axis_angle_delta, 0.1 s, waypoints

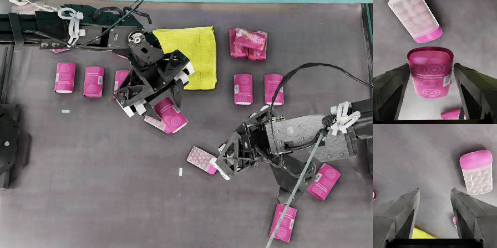R 3 -87 73, 17 20 -97, -73 69 2, 28. L 72 52 76, -29 -24 -93, 62 -78 1, 41. Camera -169 6 806, 28 1 -96, 2 -100 0

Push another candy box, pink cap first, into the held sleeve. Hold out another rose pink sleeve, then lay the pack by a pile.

right position: -8.9 -5.1 -1.0; rotation: 0.02 -0.11 -0.99 29.3; gripper: 4.3
left position: -0.3 8.1 -1.1; rotation: 0.05 0.02 -1.00 29.7; gripper: 3.0
